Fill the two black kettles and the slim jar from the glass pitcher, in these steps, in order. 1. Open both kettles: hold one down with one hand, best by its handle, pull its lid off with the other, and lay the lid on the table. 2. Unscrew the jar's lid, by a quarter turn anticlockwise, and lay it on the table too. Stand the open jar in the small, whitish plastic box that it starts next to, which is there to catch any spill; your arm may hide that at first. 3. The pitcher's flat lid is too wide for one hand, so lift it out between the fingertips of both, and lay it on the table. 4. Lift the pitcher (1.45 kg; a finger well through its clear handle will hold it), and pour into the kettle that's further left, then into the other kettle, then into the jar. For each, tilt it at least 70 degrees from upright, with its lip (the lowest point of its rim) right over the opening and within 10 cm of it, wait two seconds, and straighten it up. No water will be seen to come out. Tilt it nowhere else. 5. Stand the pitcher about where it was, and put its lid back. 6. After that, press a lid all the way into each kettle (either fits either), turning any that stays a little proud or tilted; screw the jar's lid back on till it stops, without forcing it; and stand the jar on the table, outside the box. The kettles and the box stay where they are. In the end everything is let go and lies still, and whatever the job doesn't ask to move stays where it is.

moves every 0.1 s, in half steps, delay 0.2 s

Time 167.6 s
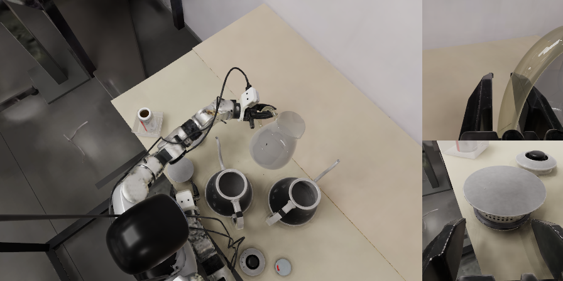C570 R469738302474530592596502527060e505722221 L546703351599511505507484401015e466697319

L533414435549534504490
L531420428551534505490
L528434431551530508490
L524444433552526511490
L523450432552524511490
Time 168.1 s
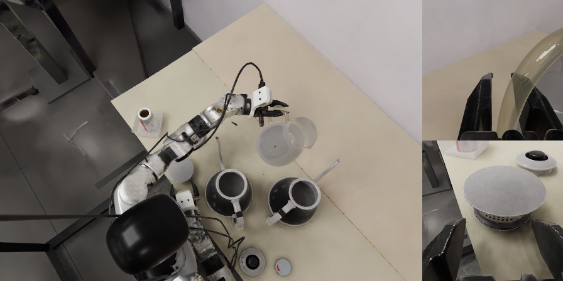C570 R469738302474530592596502527060e505722221 L553692347599514500499507400015e471689318

L522448429553522509490
L521450431554520510490
L521452431554518510490
L518458436554516510490
L514466441556514509490
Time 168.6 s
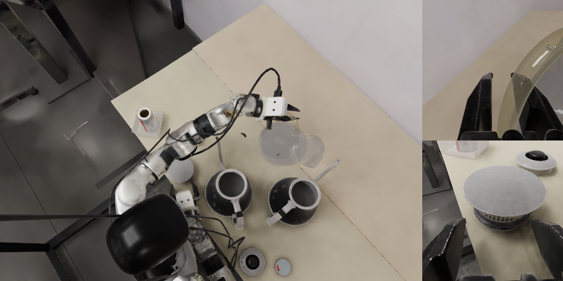C570 R469738302474530592596502527060e505722221 L557682338597525497487536408015e474682316

L511470448556512509490
L510472453556510509490
L508472459556508509490
L506476462556506509490
L505480464556504512490
